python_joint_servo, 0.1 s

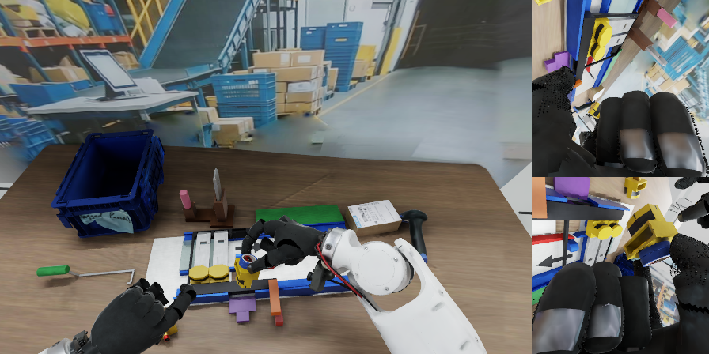R joints -90 -69 71 -103 -22 -4 36, 361 14 177, -37 91 -17, -88 -29 38, 31, tips -16 -120 191, -13 -168 192, -19 -128 102, 4 -122 105, 16 -120 95. L joints 97 -10 -32 -121 84 33 27, 296 159 152, 51 -30 -81, 61 -54 59, 52, tips -30 102 196, -30 171 201, -21 118 118, -1 113 120, 10 115 110. Camera 85 -14 684, 70 -1 -71, -2 -100 -1
right.servo_j([-1.572, -1.212, 1.232, -1.803, -0.380, -0.075, 0.636])
right.gripper.move(0.031)
right.move_thumb(-0.016, -0.120, 0.191)
right.move_index(-0.013, -0.168, 0.192)
right.move_middle(-0.019, -0.128, 0.102)
right.move_ring(0.004, -0.122, 0.105)
right.move_little(0.016, -0.120, 0.095)
left.servo_j([1.688, -0.173, -0.565, -2.116, 1.459, 0.577, 0.475])
left.gripper.move(0.052)
left.move_thumb(-0.030, 0.102, 0.196)
left.move_index(-0.030, 0.171, 0.201)
left.move_middle(-0.021, 0.118, 0.118)
left.move_ring(-0.001, 0.113, 0.120)
left.move_little(0.010, 0.115, 0.110)

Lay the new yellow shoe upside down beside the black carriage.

right.servo_j([-1.645, -1.140, 1.205, -1.889, -0.604, -0.196, 0.475])
right.gripper.move(0.018)
right.move_thumb(-0.017, -0.120, 0.191)
left.servo_j([1.654, -0.133, -0.552, -2.173, 1.720, 0.456, 0.190])
left.gripper.move(0.055)
